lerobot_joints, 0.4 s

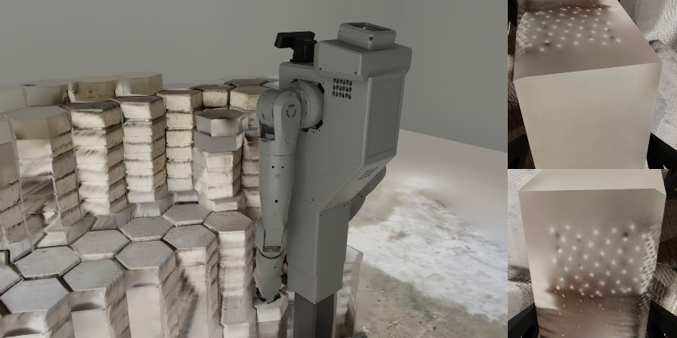R joints -10 -33 83 61 37 -11 -17, 303 -116 643, 56 44 -70, 61 35 71, 76. L joints -3 5 -39 -31 -70 -21 -32, 294 -5 617, 64 -61 -47, -63 -7 -77, 89. Camera -1037 1148 1836, 73 -59 -34, -63 -78 0
{"right_j1.pos": -10.0, "right_j2.pos": -33.0, "right_j3.pos": 82.6, "right_j4.pos": 60.7, "right_j5.pos": 37.3, "right_j6.pos": -11.0, "right_j7.pos": -17.0, "right_grip.pos": 84, "left_j1.pos": -3.1, "left_j2.pos": 5.0, "left_j3.pos": -38.5, "left_j4.pos": -31.0, "left_j5.pos": -70.1, "left_j6.pos": -20.9, "left_j7.pos": -31.6, "left_grip.pos": 98}

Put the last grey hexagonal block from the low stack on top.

{"right_j1.pos": -9.9, "right_j2.pos": -32.8, "right_j3.pos": 82.5, "right_j4.pos": 60.4, "right_j5.pos": 37.4, "right_j6.pos": -10.7, "right_j7.pos": -17.7, "right_grip.pos": 49, "left_j1.pos": 0.1, "left_j2.pos": 2.4, "left_j3.pos": -39.0, "left_j4.pos": -24.7, "left_j5.pos": -70.4, "left_j6.pos": -21.6, "left_j7.pos": -33.5, "left_grip.pos": 100}
